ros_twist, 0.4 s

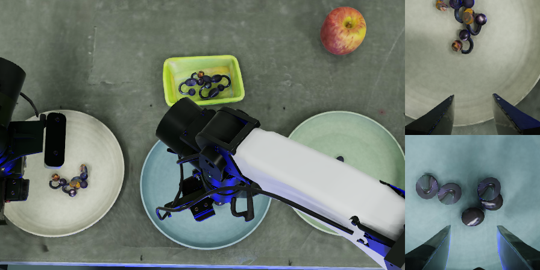R 226 -26 35, -2 -2 -100, 45 -89 1, 38. L 240 263 76, -1 0 -100, -100 -6 1, 30. Camera 26 6 866, 34 0 -94, 3 -100 1

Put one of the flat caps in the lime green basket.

right_twist: {linear: {x: -0.002, y: -0.002, z: -0.026}, angular: {x: 0.00, y: 0.01, z: 0.00}}
right_gripper: {position: 0.021}
left_twist: {linear: {x: 0.000, y: 0.000, z: 0.000}, angular: {x: 0.00, y: 0.00, z: 0.00}}
left_gripper: {position: 0.029}
